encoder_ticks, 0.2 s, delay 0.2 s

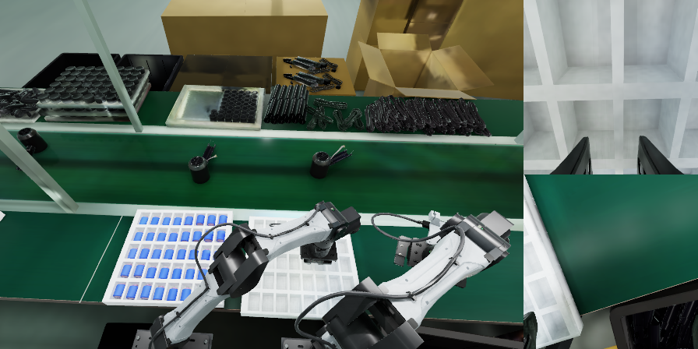R joints -57 82 82 -76 -10 -36, 182 -422 213, 27 -9 -96, -34 -94 -1, 97. L joints -58 137 122 -76 0 -58, 243 -192 58, -1 2 -100, -1 -100 -2, 32. Camera -89 -48 853, 65 3 -76, 5 -100 0
1403,2986,2976,1184,1933,1641,97,1385,3612,3439,1184,2046,1393,32

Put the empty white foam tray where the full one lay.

1403,2986,2976,1184,1933,1641,98,1385,3619,3377,1251,2046,1390,32
